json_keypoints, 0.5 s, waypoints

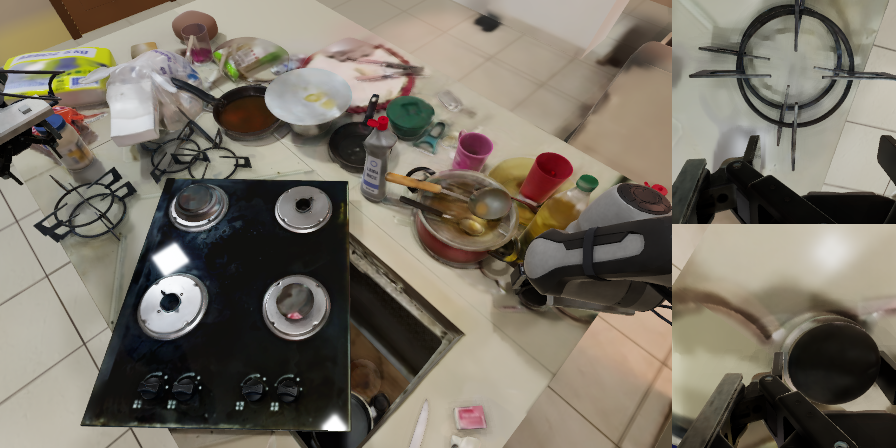R 473 -428 9, -1 0 -100, 9 100 0, 69. L 656 663 156, -3 0 -100, -85 52 2, 88. Camera 150 0 764, 54 2 -84, 4 -100 0
{"right": {"points": [474.4, -427.6, 128.9, 469.2, -472.6, 9.1, 477.0, -383.4, 8.7]}, "left": {"points": [659.8, 662.8, 276.3, 610.0, 690.6, 157.7, 702.3, 634.7, 155.0]}}

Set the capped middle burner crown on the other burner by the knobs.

{"right": {"points": [451.8, -422.5, 245.2, 448.6, -462.4, 125.3, 455.7, -383.3, 125.1]}, "left": {"points": [659.8, 663.0, 276.2, 610.1, 690.9, 157.6, 702.4, 634.9, 154.9]}}
